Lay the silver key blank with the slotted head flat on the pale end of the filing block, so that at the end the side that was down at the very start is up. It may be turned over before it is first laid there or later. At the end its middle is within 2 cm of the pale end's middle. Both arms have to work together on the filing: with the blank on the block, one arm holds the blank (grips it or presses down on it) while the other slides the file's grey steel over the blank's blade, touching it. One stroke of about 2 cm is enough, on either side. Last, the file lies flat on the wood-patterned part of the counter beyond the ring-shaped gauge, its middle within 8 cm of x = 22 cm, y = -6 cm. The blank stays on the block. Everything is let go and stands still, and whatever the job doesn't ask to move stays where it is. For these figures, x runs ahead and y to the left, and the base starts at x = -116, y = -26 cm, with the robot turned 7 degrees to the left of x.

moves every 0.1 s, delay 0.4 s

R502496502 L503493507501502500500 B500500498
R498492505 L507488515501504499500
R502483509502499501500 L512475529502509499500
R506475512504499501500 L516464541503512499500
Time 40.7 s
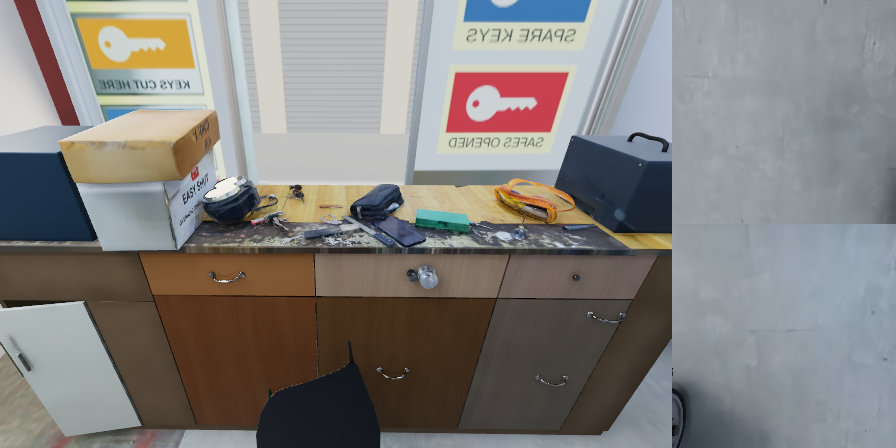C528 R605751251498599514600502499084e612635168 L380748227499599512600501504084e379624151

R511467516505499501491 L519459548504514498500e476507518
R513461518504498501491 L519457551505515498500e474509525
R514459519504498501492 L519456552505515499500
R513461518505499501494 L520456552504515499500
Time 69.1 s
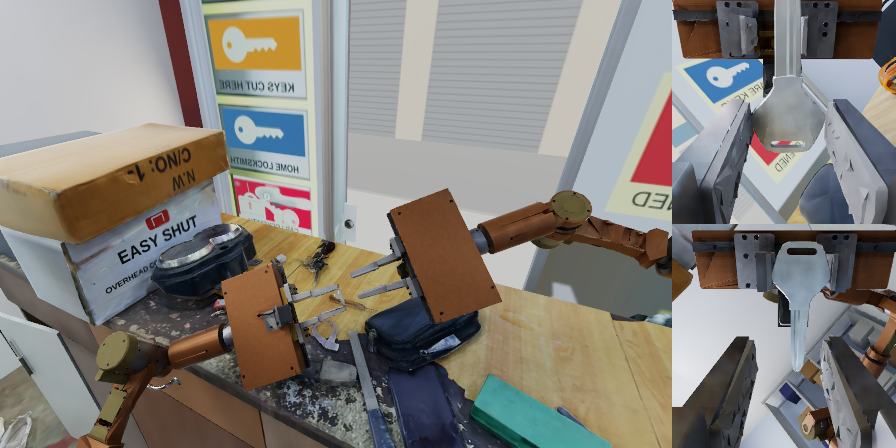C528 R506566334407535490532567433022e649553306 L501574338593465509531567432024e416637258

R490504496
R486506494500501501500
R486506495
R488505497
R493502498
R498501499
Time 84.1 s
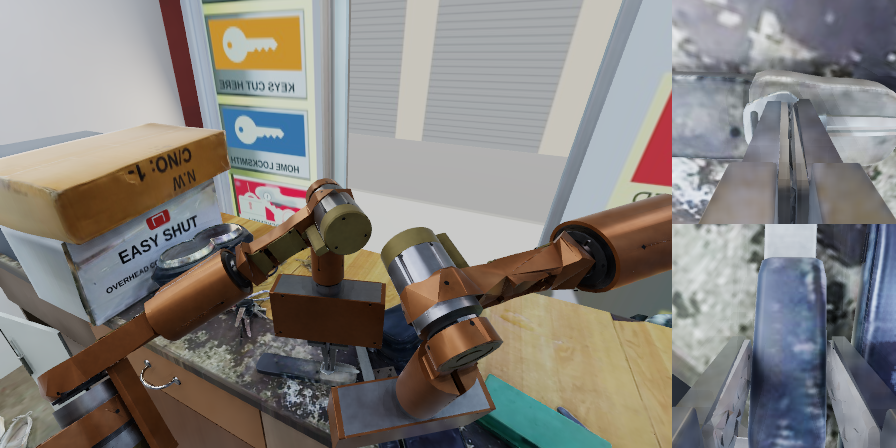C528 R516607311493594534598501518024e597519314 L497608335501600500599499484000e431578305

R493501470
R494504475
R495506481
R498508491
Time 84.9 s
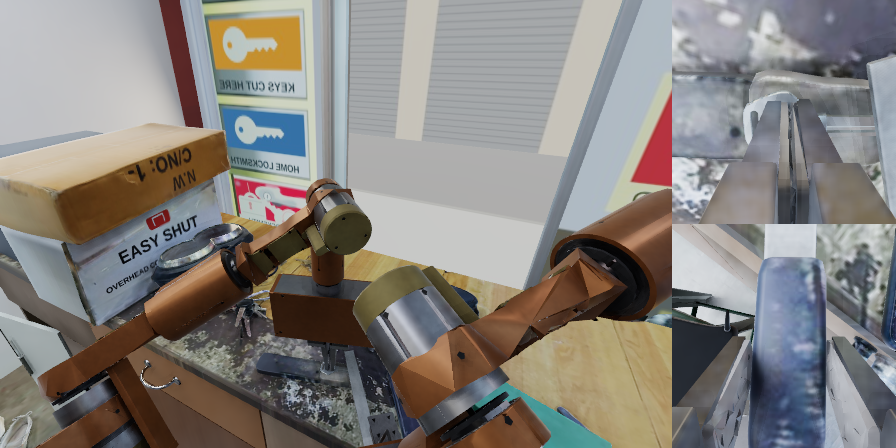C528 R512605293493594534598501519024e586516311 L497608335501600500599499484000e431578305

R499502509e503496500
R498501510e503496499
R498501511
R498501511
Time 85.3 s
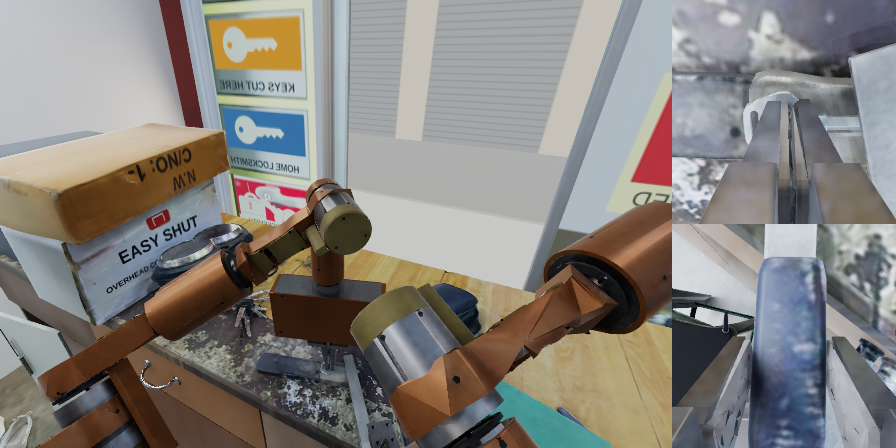C528 R512608294493593535598501519024e586517312 L497608335501600500599499484000e431578305

R498501511
R498501511
R498501511
R499501507
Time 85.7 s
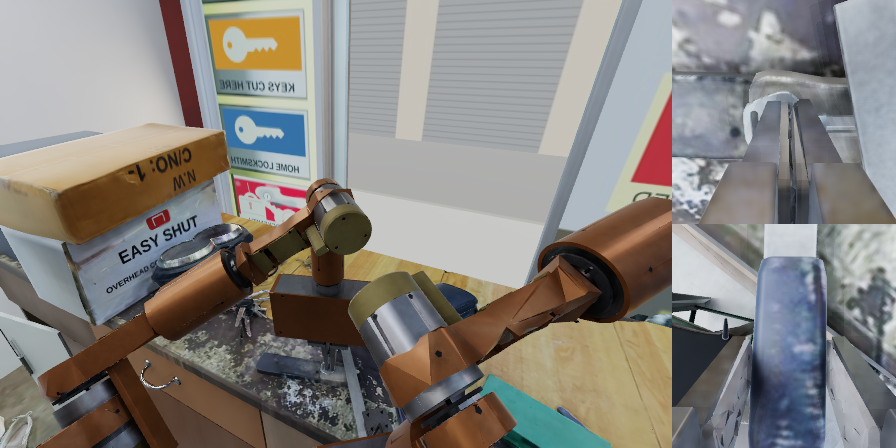C528 R511608298493594534598501519024e587517312 L497608335501600500599499484000e431578305

R500501502
hold
hold
R500493500
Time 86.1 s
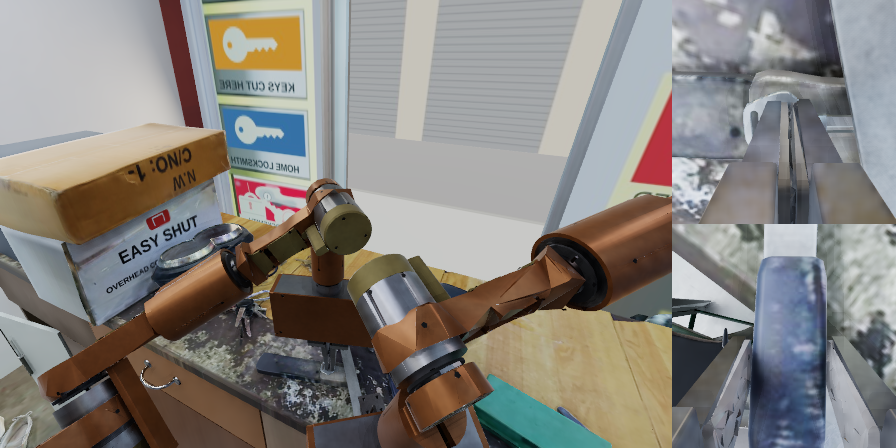C528 R510608302493594534598500519024e588517312 L497608335501600500599499484000e431578305

R500486500
R500484500 L500487500
R500485500 L500473500
R500488500 L487472498502500499500
R500490501 L474476496503500498500
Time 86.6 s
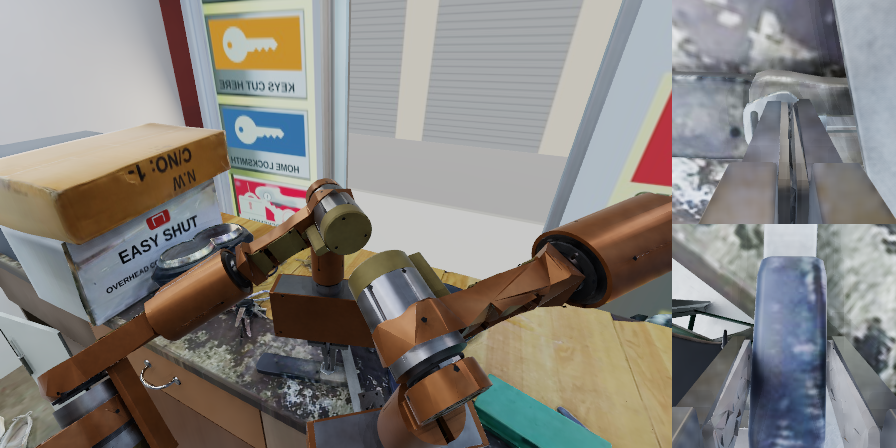C528 R510607303493594534598500519024e589517312 L497608335501600500599499484000e431577305

R500491507500498500490 L456482494504500497500
R499490512500496500490 L445486491506500496500
R497487533499490500490 L442488491506500495500
R495484551499484500490 L443488491505500495500
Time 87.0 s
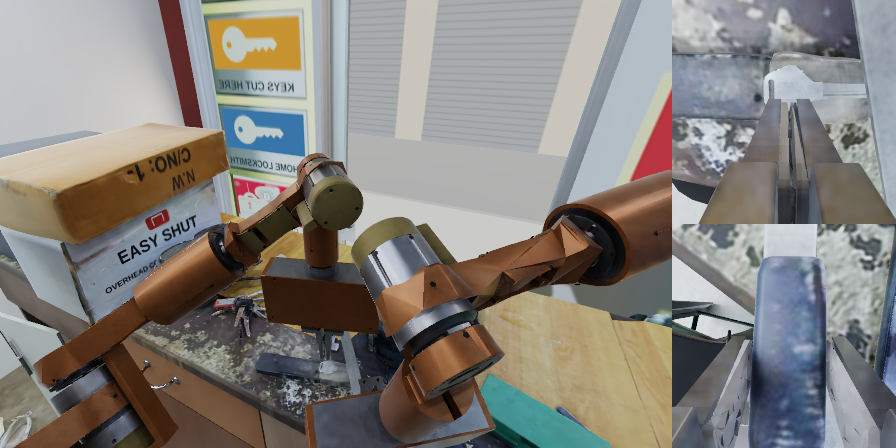C528 R510601303493594534598500519024e590513311 L494599335502600502599498484000e428575307

R496485558499484500490 L445488492505499496500
R497487556499483500490 L447489492505500496500
R496491557499482500490 L462492494504500497500
R496496558499481499490 L476496496
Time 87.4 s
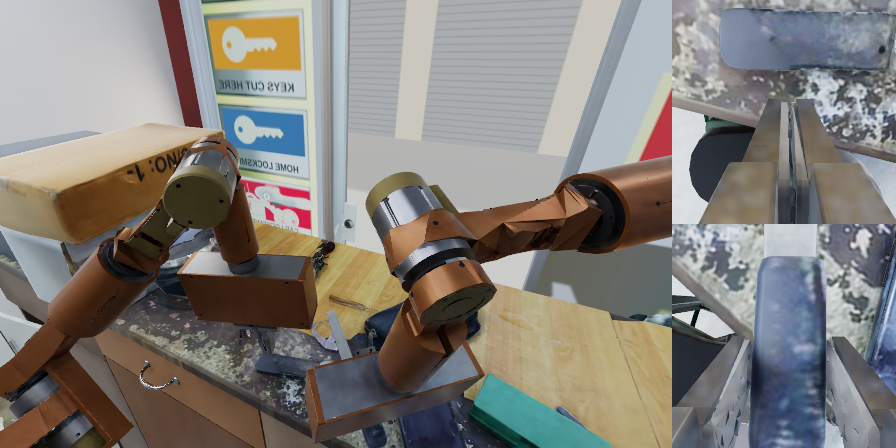C528 R509596312490594532595500531024e595513312 L472592331508599510598494483000e412582309

R496502557498480499490 L490499498
R495506555498479500490 L497500500
R496509552498480500490
R496511549499482500490
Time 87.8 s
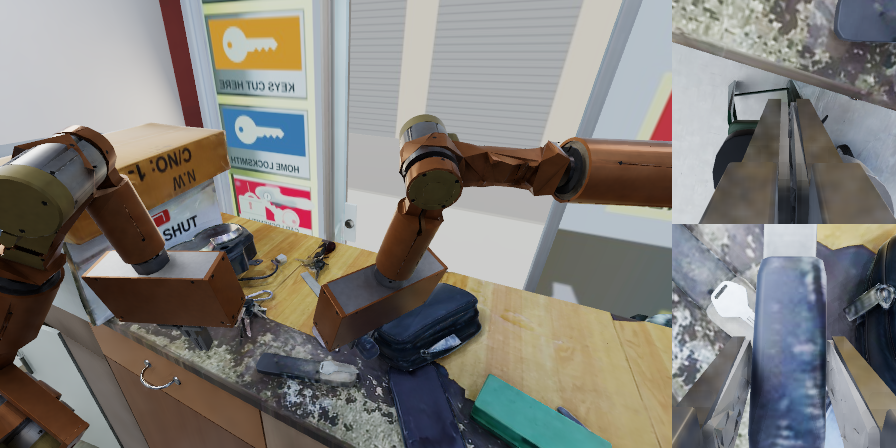C528 R508591337482594528582498557024e604518313 L453588328513598516598490484000e398586309

R497520530499489500490
R498527512499496500490
R499522503
R500514501
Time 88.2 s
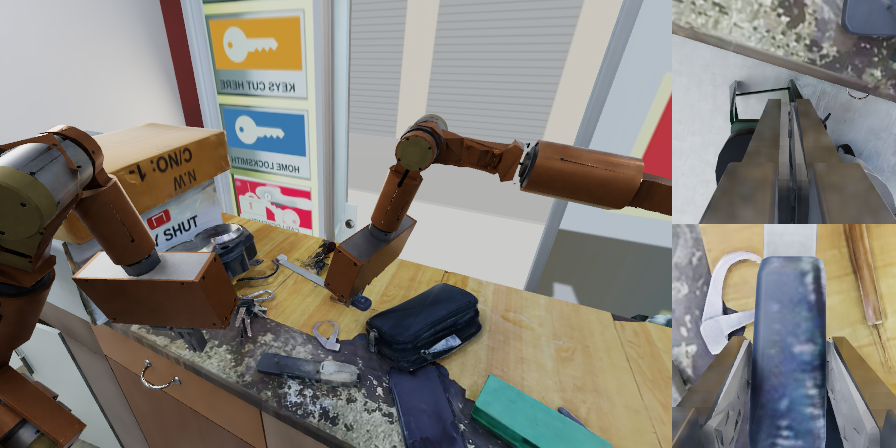C528 R506593361476595520560499580024e602526315 L452587328513598516598490483000e397586309

R500506500 Le495498501
Le495498501
hold
hold
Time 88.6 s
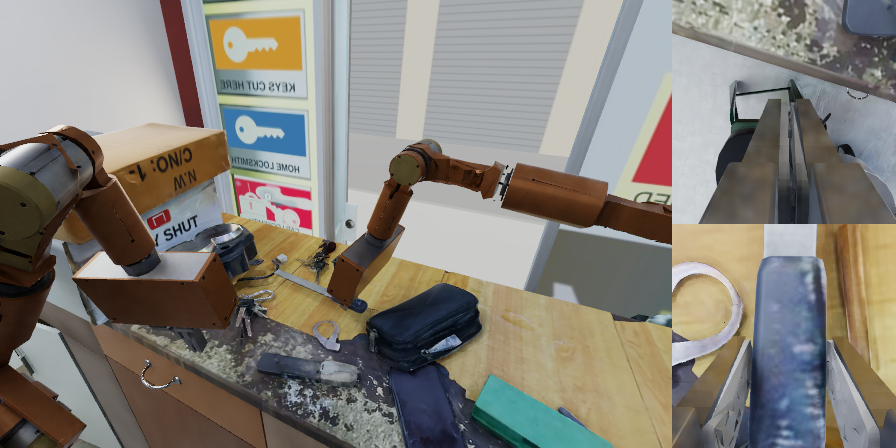C528 R505602366475595516554500584024e599532316 L452587328513598516598490483000e397586309

hold
R500508500
R501515501
R501517501
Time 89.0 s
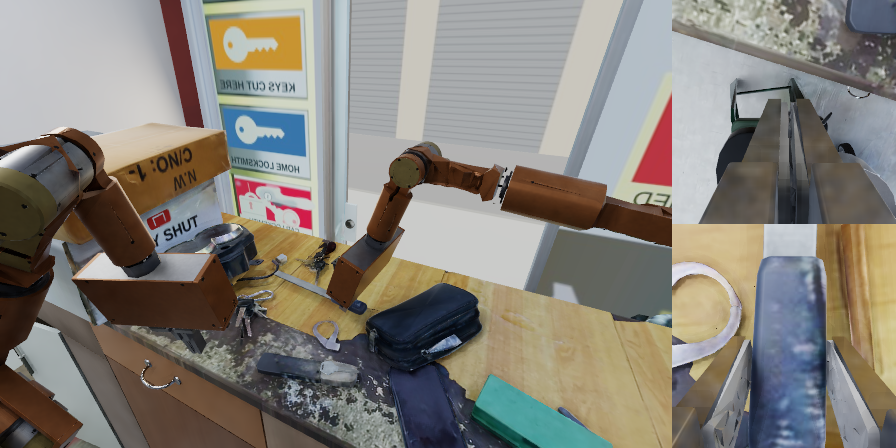C528 R505602366475595516554500584024e599533317 L451588328513598516598490483000e396586309

R500515501
R500511500
R500508500
R500505500500500500514
R500502500500500500505
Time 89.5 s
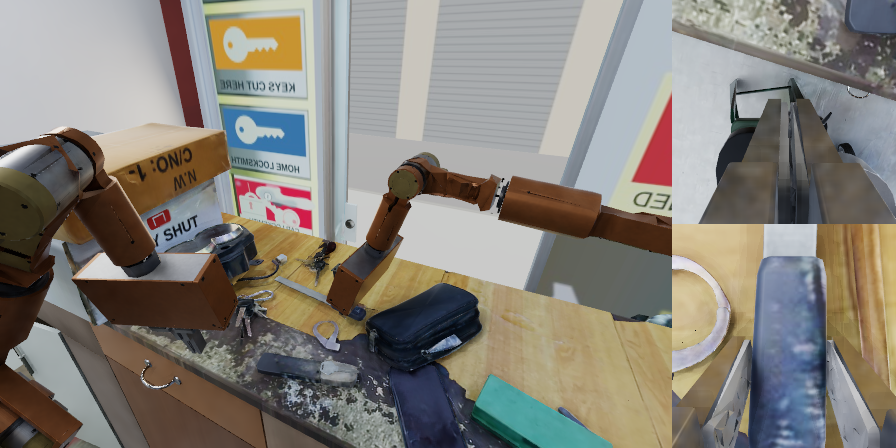C528 R505607366475595516555500584024e599535317 L451588328513598516598490483000e396586309

hold
hold
hold
hold
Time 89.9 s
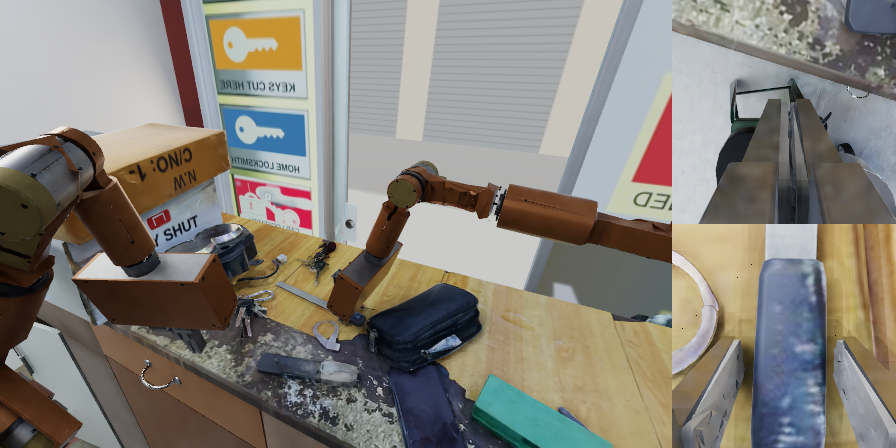C528 R505610367475595516555500584031e599537317 L451588328513598516598490483000e396586309

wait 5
R501496500
R501492499
R502483498
R503475498
R508467496
R512462493
